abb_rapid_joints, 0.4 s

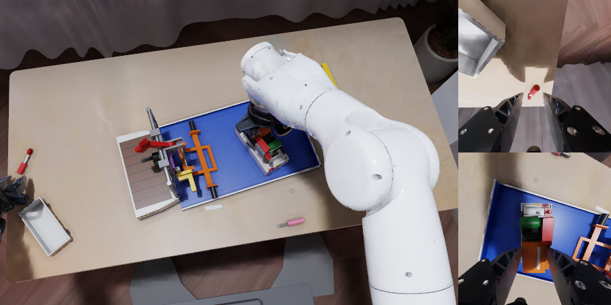R joints 15 -89 -70 -54 -35 -57 -8, 522 -114 101, -6 -4 -100, -43 90 -1, 41. L joints 16 -23 38 -57 80 6 21, 499 529 37, 71 -11 -69, 14 99 -1, 32. Camera 172 15 999, 31 -4 -95, -14 -99 0
T_ROB_R: MoveAbsJ [14.6,-89.5,-69.9,-54.0,-35.4,-57.5,-8.2], vmax, fine, tool0;
T_ROB_R: g_MoveTo 40.7;
T_ROB_L: MoveAbsJ [15.5,-22.6,38.3,-57.0,80.3,5.8,20.8], vmax, fine, tool0;
T_ROB_L: g_MoveTo 31.6;

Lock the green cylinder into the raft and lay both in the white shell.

T_ROB_R: MoveAbsJ [15.2,-91.4,-73.9,-53.9,-33.9,-56.4,-11.3], vmax, fine, tool0;
T_ROB_R: g_MoveTo 0.0;
T_ROB_L: MoveAbsJ [16.6,-23.0,38.1,-55.8,79.6,6.6,21.4], vmax, fine, tool0;
T_ROB_L: g_MoveTo 32.4;
